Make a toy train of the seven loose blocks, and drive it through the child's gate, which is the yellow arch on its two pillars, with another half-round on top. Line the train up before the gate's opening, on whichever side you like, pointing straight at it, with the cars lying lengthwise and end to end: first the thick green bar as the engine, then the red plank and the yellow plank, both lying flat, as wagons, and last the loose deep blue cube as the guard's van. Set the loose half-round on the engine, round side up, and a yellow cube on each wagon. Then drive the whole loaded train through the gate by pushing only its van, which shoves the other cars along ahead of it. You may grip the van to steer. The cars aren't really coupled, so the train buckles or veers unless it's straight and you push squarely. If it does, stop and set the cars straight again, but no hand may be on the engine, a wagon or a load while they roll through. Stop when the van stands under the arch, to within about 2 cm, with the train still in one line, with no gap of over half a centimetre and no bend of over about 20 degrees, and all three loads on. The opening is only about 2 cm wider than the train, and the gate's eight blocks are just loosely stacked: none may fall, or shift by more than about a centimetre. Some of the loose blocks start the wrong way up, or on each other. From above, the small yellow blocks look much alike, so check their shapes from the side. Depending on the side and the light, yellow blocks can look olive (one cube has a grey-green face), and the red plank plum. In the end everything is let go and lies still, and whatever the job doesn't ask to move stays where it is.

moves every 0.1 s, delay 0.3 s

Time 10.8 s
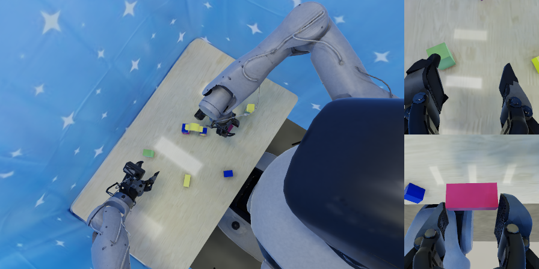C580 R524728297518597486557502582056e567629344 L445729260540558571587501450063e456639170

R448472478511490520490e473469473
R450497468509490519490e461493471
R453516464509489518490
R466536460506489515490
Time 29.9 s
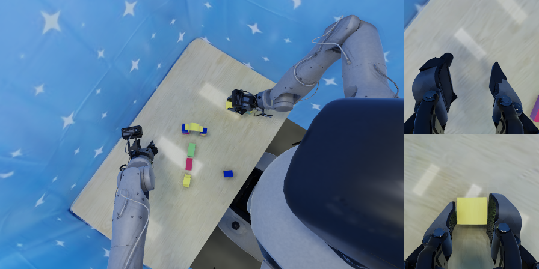C580 R527754331419559507508501600035e606644350 L439729284489583555598501518039e455636180

R493474476500489481490e510470502
R486474468501487480490
R484480462502485478490
R484485458503484477490
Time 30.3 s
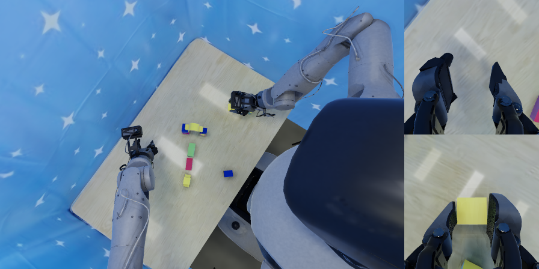C580 R528748325432573500500501600035e606637350 L439729284489583555598501518039e455636180

R484487456505483478490
R485491455507483477490e427489487
R486493455508482477490e424495478
R485497454508483478490
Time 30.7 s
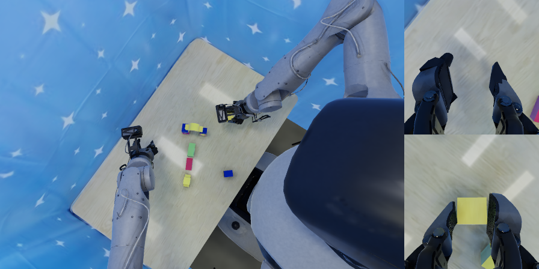C580 R525743309463592491482502598035e589628350 L439729284489583555598501518039e455636180

R486500454509483478490
R487504454511483479490
R487507454513483479490
R489511458513484481490
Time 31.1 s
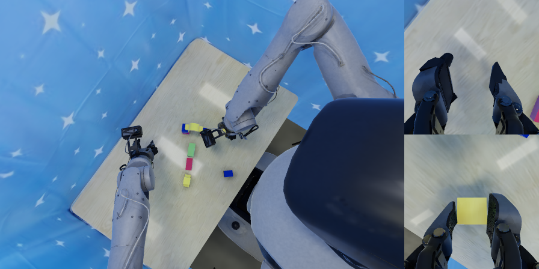C580 R522742293500600498461502592035e559627338 L439729284489583555598501518039e455636180

R489514462512486484490e458530432
R493514473509490488490e475527450
R495513480505493493490
R498507492503497497490
